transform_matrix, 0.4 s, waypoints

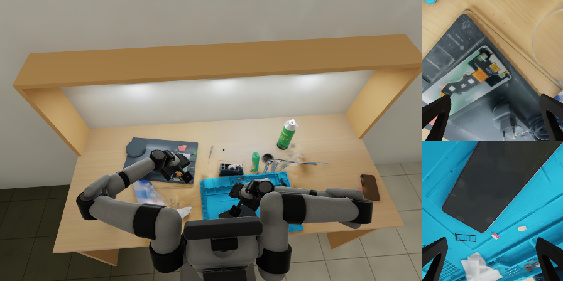R 234 -135 84, 1 -4 -100, 61 79 -3, 89. L 401 178 97, 5 5 -100, -64 77 0, 89. Camera -142 30 1174, 55 -3 -83, -7 -100 -1
right matrix: -0.795 0.607 0.006 0.234 0.606 0.794 -0.037 -0.135 -0.028 -0.025 -0.999 0.084; gripper: 0.089
left matrix: -0.770 -0.635 0.055 0.401 -0.634 0.772 0.046 0.178 -0.071 0.001 -0.997 0.097; gripper: 0.089

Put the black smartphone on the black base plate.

right matrix: -0.470 0.881 0.042 0.211 0.880 0.472 -0.056 -0.098 -0.069 0.010 -0.998 0.064
left matrix: -0.988 -0.100 0.114 0.457 -0.099 0.995 0.017 0.167 -0.115 0.005 -0.993 0.071
